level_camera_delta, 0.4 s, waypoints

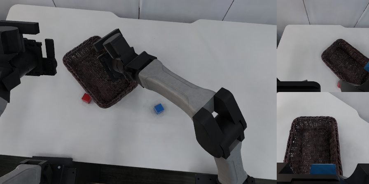R -65 743 359, -41 77 50, 77 0 63, 46. L -286 625 324, 3 70 72, 100 1 -5, 74. Camera 877, 2 94 35, 100 -2 0

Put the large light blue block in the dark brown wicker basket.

R488514484504499503456 L500500500
